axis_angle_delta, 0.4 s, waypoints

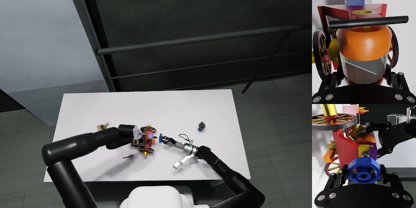R 410 -58 118, 40 91 -1, 2 1 100, 54. L 431 43 127, 20 -27 -94, 96 -15 25, 61. Camera 50 -2 1277, 46 -3 -89, -6 -100 0

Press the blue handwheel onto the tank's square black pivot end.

right position: 0.0 0.5 0.1; rotation: 0.41 -0.84 0.36 0.2; gripper: 3.8
left position: -0.1 0.1 -0.2; rotation: -0.52 0.45 -0.72 0.5; gripper: 4.4
